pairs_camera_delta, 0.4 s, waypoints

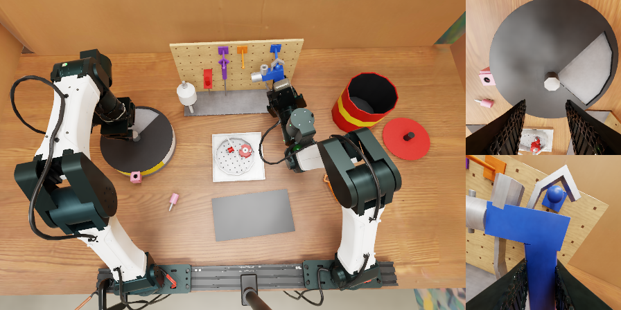R 140 -214 780, -15 -94 31, 89 -27 -37, 28. L -288 -68 744, 4 36 93, -5 -93 36, 49. Camera 801, -1 -34 -94

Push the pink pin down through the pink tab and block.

R: grip=-28 | L: position x=+31 y=+33 z=-18 rotation rx=-3.7 ry=+14.2 rz=+27.8 grip=+1
